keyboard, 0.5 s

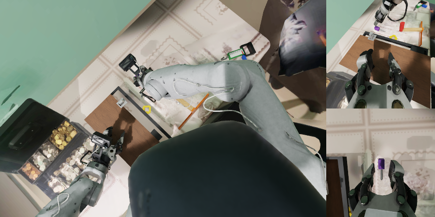R -111 996 314, -43 81 41, 69 0 72, 40. L -184 917 50, 32 42 85, 93 1 -36, 39. Camera 1054, 0 99 16, 100 0 0

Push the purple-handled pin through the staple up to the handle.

R> d1 f30 L> a11 r16 s5 i8 e4 j8 x14
